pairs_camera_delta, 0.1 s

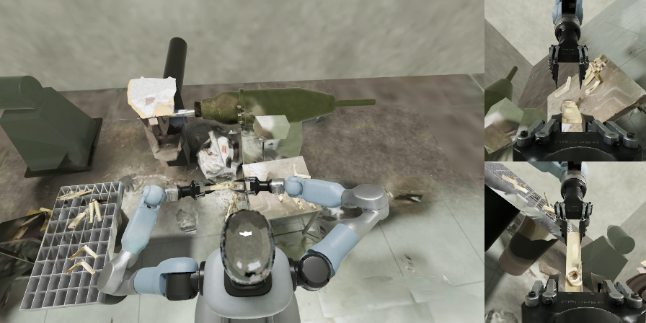R -33 122 1298, -96 1 29, -4 -99 -11, 45. L -139 129 1285, 89 -8 46, 4 99 11, 27. Camera 1352, -1 -55 -83

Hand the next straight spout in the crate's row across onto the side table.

R: position x=-4 y=+0 z=+2 rotation rx=+0.0 ry=+0.1 rz=+0.1 grip=+1 | L: position x=+1 y=-1 z=-1 rotation rx=+0.1 ry=+0.1 rz=+0.0 grip=-27
